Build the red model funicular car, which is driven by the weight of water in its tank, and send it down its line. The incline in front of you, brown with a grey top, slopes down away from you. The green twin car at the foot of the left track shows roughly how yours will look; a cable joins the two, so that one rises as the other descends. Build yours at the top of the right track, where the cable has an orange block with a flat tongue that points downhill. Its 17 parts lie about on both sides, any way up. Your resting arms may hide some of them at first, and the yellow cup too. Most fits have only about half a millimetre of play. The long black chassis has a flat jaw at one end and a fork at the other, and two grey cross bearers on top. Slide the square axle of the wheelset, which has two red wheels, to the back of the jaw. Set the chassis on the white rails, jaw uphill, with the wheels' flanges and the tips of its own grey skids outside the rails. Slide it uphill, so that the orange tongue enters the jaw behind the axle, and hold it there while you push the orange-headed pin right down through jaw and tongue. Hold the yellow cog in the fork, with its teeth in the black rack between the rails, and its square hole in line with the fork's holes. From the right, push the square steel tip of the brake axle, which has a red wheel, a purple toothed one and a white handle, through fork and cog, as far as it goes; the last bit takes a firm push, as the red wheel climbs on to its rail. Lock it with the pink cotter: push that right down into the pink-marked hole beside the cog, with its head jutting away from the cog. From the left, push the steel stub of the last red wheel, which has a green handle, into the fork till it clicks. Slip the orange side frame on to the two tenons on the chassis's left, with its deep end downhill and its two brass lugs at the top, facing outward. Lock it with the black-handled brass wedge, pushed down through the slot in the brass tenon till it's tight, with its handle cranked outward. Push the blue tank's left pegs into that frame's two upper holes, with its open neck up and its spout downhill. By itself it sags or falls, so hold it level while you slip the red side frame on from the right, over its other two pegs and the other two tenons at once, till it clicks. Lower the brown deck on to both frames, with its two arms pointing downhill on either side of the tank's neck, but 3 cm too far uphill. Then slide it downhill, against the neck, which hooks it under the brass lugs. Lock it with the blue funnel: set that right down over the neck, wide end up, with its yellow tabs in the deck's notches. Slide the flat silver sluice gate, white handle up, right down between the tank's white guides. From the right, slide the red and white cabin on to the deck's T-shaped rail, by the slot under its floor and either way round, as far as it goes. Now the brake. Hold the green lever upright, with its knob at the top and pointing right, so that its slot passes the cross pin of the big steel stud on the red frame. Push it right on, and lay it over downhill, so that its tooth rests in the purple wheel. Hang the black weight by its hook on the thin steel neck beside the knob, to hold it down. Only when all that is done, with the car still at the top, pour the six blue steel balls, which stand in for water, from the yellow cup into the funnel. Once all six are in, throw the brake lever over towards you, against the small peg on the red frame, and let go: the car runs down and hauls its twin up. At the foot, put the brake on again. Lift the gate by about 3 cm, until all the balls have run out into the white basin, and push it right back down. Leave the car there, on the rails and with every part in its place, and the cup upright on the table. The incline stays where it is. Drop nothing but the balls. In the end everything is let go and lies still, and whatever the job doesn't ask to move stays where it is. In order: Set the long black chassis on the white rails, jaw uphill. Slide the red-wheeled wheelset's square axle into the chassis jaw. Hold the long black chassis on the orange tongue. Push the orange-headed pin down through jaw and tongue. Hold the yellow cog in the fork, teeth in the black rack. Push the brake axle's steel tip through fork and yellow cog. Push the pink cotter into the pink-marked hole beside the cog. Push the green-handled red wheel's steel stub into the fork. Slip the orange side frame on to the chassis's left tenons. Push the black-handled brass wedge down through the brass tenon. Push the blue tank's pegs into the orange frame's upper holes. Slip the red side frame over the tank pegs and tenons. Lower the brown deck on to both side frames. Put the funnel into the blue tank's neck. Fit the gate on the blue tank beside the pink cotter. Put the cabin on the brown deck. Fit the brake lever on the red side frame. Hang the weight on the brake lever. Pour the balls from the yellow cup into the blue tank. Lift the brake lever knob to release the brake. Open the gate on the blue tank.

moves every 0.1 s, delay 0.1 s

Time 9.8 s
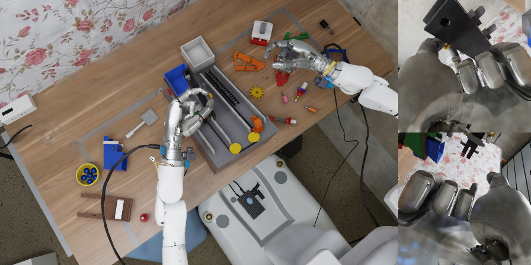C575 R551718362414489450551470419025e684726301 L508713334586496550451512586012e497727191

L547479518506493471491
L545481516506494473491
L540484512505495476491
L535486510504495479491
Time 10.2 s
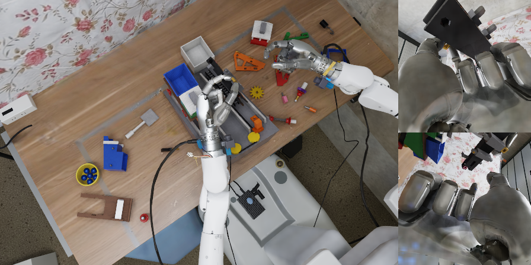C575 R551718362414489450551470419025e684726301 L524705342572461558448525582012e513740196

L528490508503497484491
L524491506503498487491
L515493504503498491491
L511496502502499494491
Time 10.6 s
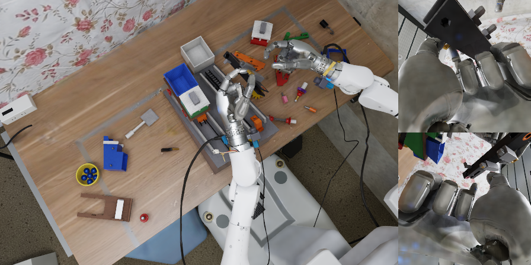C575 R551718362414489450551470419025e684726301 L534701345557443559450533580012e526747202

L505500501
L502500500
hold
hold
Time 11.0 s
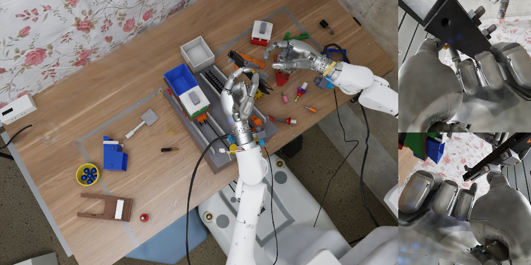C575 R551718362414489450551470419025e684726301 L535701345556442559450534580012e529748203

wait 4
R493499496
R486498492
R485497491
R488497493
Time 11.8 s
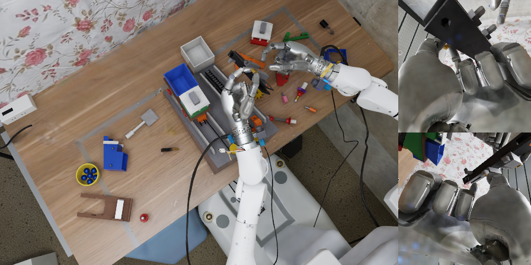C575 R548718360414489450551470419025e683727302 L535701345556442559451534580012e529748203

R490497495
R491498495
R493498496
R493498497
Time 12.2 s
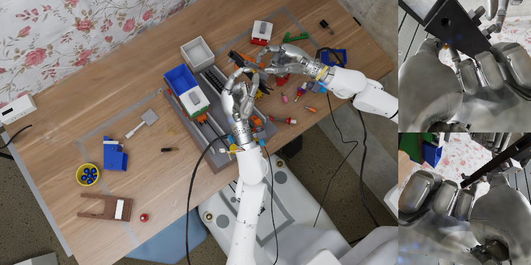C575 R544717358414489450551470420025e682728302 L535701345556442559451534580012e529748203

R493497497
R493497497
R496498499500501501489
R498498501500501501489
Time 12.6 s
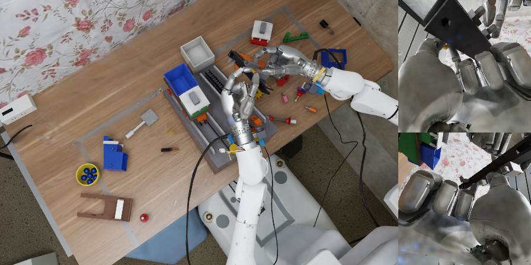C575 R542717357414489450551470419021e681729302 L535701345556442559451534580012e529748203

R499498501500500500492
R499497501
R499498501500500500492
R499498501500500501494
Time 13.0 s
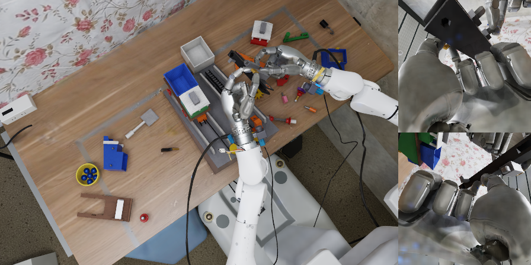C575 R542717357414489450551469420007e681729302 L535701345556442559451534580011e529748203

R499498501
R500498501
R500498501
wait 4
L501500500500500500514
hold
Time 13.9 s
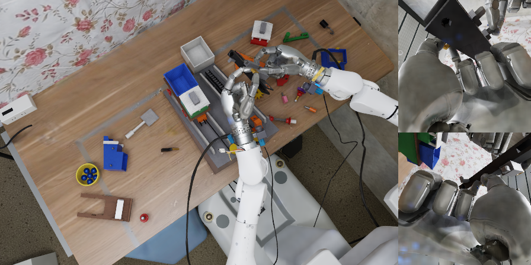C575 R542717357414488450551469420007e680729303 L535700345556442559450533580011e529748203

L500500500500500500510
hold
L496504496500500500507
L493508492500500500507
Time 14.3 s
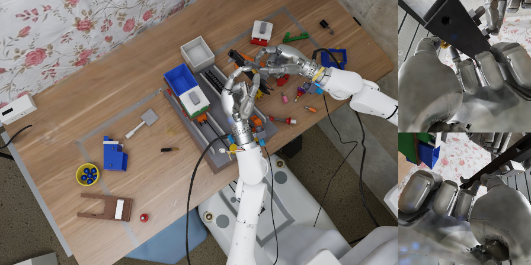C575 R542716357414488450551470420006e680729303 L535700345556441559450533580022e529748202

L486515486
L482520482
L487516489
L495509496
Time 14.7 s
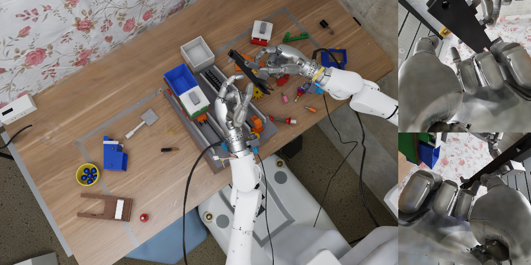C575 R542716357414488450551470420006e680729303 L530705340556441558451533580027e528747197

L500502499
hold
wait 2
L494499496
L490497493
